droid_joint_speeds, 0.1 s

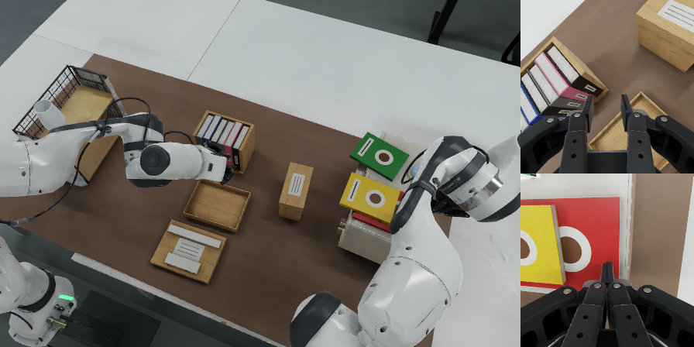R joints -27 6 3 -93 9 96 -20, 553 -598 283, 3 18 -98, -7 -98 -18, 0. L joints -30 2 -16 -121 35 156 -25, 528 -26 213, 58 -20 -79, -62 -74 -27, 34. Camera 5 -341 1189, 46 19 -87, 38 -93 0

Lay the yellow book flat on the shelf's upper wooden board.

[0.01, 0.01, -0.02, 0.01, 0.04, -0.01, -0.03, 1.00, -0.46, 0.39, 0.03, 0.46, 1.31, -0.33, -0.61, 0.55]
